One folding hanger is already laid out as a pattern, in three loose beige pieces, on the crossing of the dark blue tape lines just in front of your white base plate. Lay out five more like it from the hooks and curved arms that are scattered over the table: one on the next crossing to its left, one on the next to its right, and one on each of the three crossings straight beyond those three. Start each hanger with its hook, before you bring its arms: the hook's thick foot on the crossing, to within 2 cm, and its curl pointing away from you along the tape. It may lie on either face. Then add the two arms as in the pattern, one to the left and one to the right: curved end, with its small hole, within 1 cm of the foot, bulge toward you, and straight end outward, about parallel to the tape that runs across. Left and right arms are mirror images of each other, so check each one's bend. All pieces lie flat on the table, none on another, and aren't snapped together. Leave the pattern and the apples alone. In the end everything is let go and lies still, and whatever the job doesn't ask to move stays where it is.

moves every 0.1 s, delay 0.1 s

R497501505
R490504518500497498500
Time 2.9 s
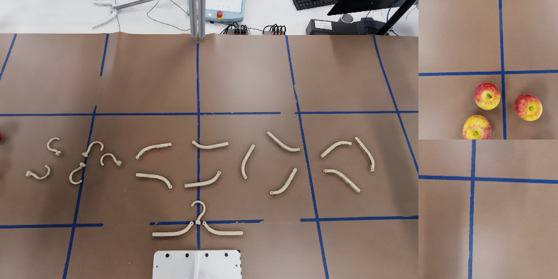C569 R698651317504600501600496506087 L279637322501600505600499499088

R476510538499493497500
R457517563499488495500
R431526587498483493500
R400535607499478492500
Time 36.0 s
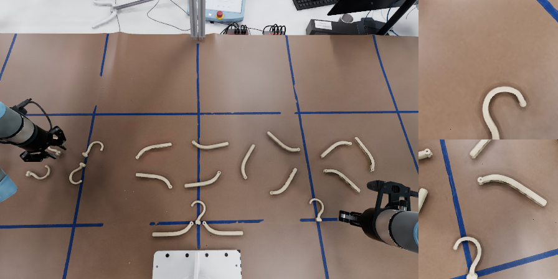C569 R597677256504599515597500477031 L366698310500600499566501575040

L500504500501500500461
L500503500501500500461
L500502500501501500461
hold
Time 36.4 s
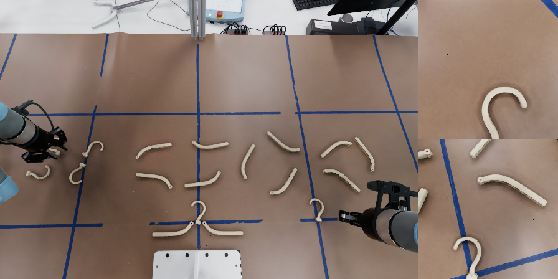C569 R597677256504599515597500477031 L366699310500600500566500575040

L499486500500500500470
L499471500500500500484
L509458519500501500484
L518450538500503500484
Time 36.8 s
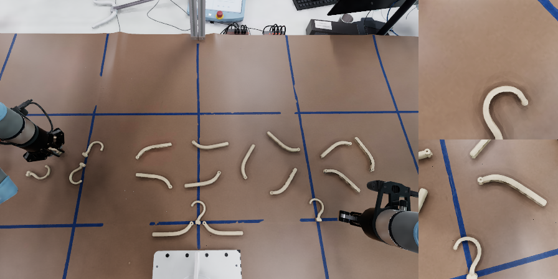C569 R597677256504599515597500477031 L366697310500600500566500575017

L527447556500505500490
L534445568500507500490
L528457555500506500490
L521473544500507500490
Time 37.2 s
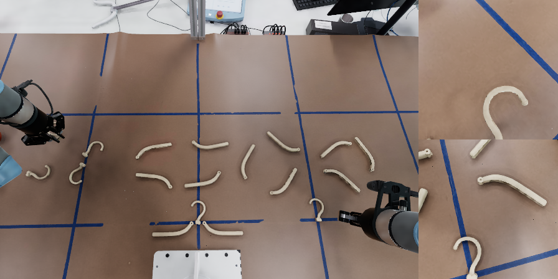C569 R597677256504599515597500477031 L371685321500600500569500573017

L515488532500507500490
L512500525500508500490
L510506522500509500490
L509510521500510500490
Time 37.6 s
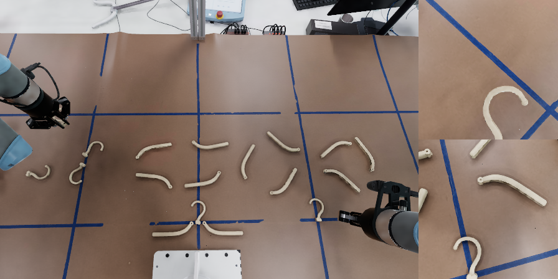C569 R597677256504599515597500477031 L375681330499600500572501569017

L509511520500510499490
L509511520500510499490
L509512520500510499490
L509512520500510500490
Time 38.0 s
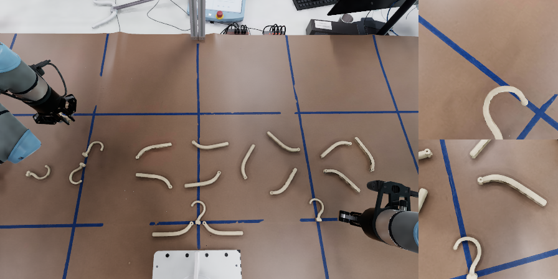C569 R597677256504599515597500477031 L378683334500600499577501563017

L509511519500510500490
L507509515500508500490
L507508514501508500490
L506508513501507500490
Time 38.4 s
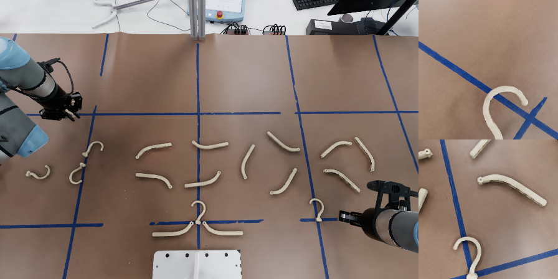C569 R597677256504599515597500477031 L380686339500600499582501557017

L505507510500506500490
L506507510500507500490
L506507510500507500490
L505506508500506500490
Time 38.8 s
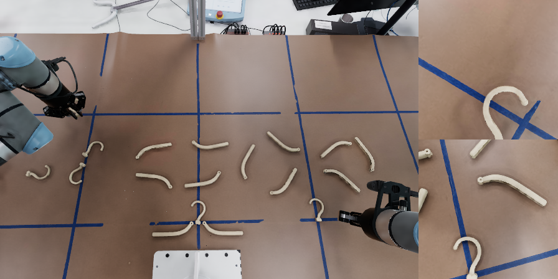C569 R597677256504599515597500477031 L381688342500600500586501552017

L505506508500507500490
L504505508500508500490
L504504507500507500490
L504504507500507500490
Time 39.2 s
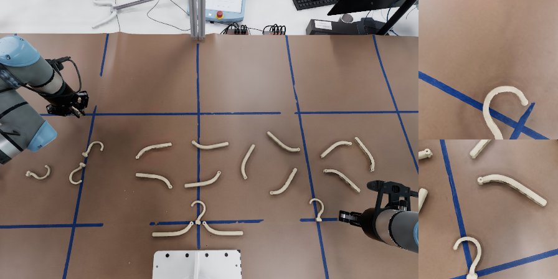C569 R597677256504599515597500477031 L382690344499600500588501547017

L503504506500507500490
L503503505500506499490
L503503505500507499490
L503503505500507499490
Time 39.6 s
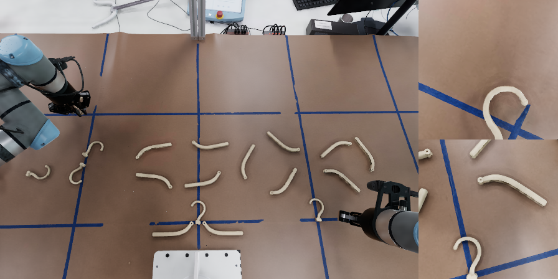C569 R597677256504599515597500477031 L383691345499600500591501542017

L503503504500507500490
L502502504500507500490
L502502504500508500490
L502502503500506500490
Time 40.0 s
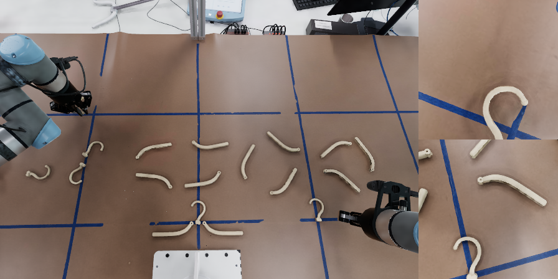C569 R597677256504599515597500477031 L383691346500600499593500537017

L502502503500507500490
L502502503500507500490
L502502503500506500490
L502502503500505500490
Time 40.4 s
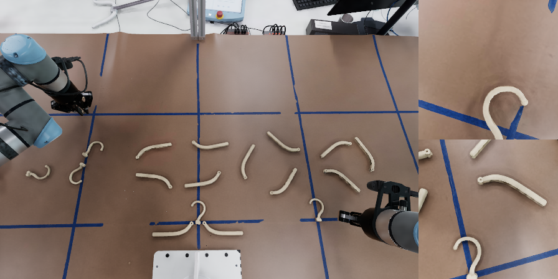C569 R597677256504599515597500477031 L383692347500600499595501532017

L502502503501503500490
L502502503
L502502503
L502502503
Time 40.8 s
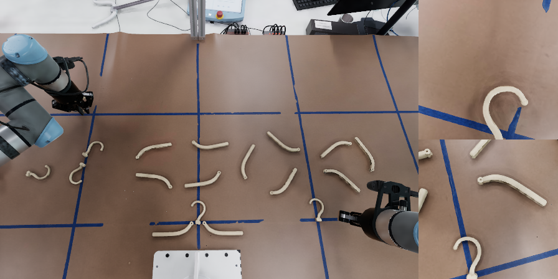C569 R597677256504599515597500477031 L384692348499600500596501529017

L502502504
L502502504
L502502504
L502502503
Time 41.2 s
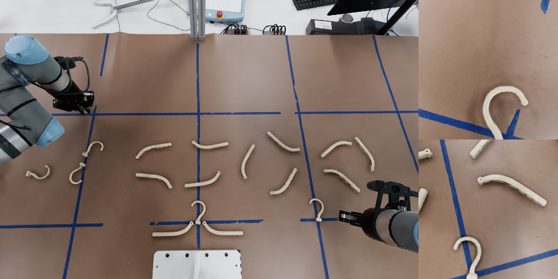C569 R597677256504599515597500477031 L384693348499600500596501529017

L502501502
L502501502
hold
hold
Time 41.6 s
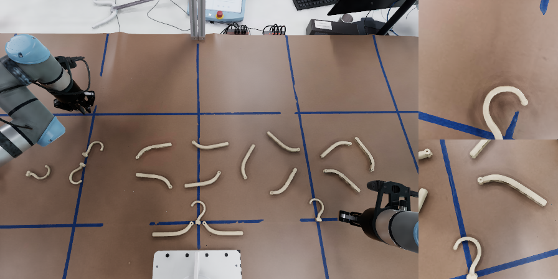C569 R597677256504599515597500477031 L384693349499600500596501529017

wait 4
L505502498499503500490
L510504497499505500490
L512508496499507500490
L512511496500508500490
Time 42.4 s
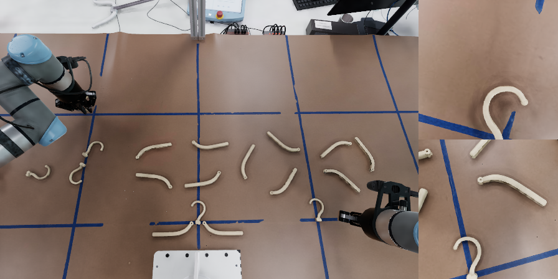C569 R597677256504599515597500477031 L386694349500600500596500527017

L509513497500507500490
L506513499500505500490
L503510499500503500490
L501507500
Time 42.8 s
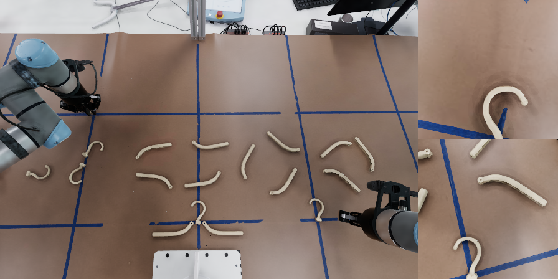C569 R597677256504599515597500477031 L388696348500600500598500521017

L500504500
L500502500
L500502500500500500514
L500502500500500500514
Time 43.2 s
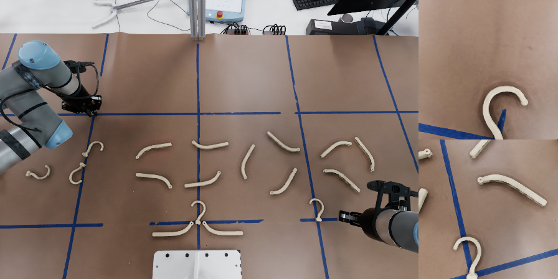C569 R597677256504599515597500477031 L388698348500600500598500521017

L500495500500500500514
L500489500500500500514
L500483500500500500514
L499478500
